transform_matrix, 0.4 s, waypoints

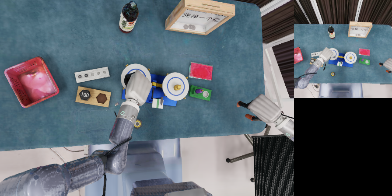R 324 -376 150, -18 18 -97, 72 70 0, 48, tips -15 90 129, -26 136 140, -29 76 89, -43 78 74, -58 79 61. L 419 112 157, 0 1 -100, 77 -63 -1, 40, tips 7 92 124, 26 125 144, 23 80 76, 40 82 68, 57 81 60. Camera 350 246 894, 5 -25 -97, -3 -97 25
right matrix: -0.675 0.715 -0.181 0.324 0.691 0.699 0.184 -0.376 0.258 -0.001 -0.966 0.150; gripper: 0.048; thumb: -0.015 0.090 0.129; index: -0.026 0.136 0.140; middle: -0.029 0.076 0.089; ring: -0.043 0.078 0.074; little: -0.058 0.079 0.061
left matrix: 0.634 0.774 -0.005 0.419 0.774 -0.633 0.006 0.112 0.002 -0.007 -1.000 0.157; gripper: 0.040; thumb: 0.007 0.092 0.124; index: 0.026 0.125 0.144; middle: 0.023 0.080 0.076; ring: 0.040 0.082 0.068; little: 0.057 0.081 0.060

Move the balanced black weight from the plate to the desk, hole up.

right matrix: -0.676 0.715 -0.180 0.324 0.691 0.700 0.184 -0.376 0.257 0.000 -0.966 0.150; gripper: 0.053
left matrix: 0.620 0.784 0.002 0.320 0.784 -0.620 0.002 0.151 0.003 0.001 -1.000 0.089; gripper: 0.000
